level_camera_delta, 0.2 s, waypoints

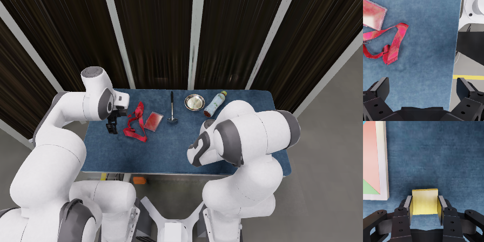R 136 1101 465, -1 100 0, 7 0 -100, 31. L -287 830 501, 0 100 -1, 2 -1 -100, 85. Camera 1127, 1 85 53, 100 -1 0

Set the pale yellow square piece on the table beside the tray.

R500503501501500500469
